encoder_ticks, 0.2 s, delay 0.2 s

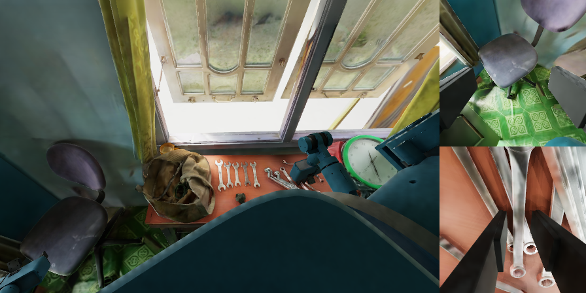R joints 103 -82 105 84 4 -99 -3, 267 -621 17, 0 0 -100, 23 97 0, 23. L joints -80 -89 105 -100 19 46 -23, 531 429 68, 73 3 -68, 3 -100 -2, 72. Torso joints 403. Base. Head -33 50. Camera 53 -34 874, 54 -34 -77, -54 -84 0
3218,1117,3244,3006,2096,925,2017,23,1135,1036,3238,913,2266,2568,1788,72,403,0,0,2048,1673,2616

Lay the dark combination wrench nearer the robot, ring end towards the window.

3218,1117,3244,3008,2096,924,2017,0,1135,1036,3238,913,2266,2568,1788,72,403,0,0,2048,1674,2616
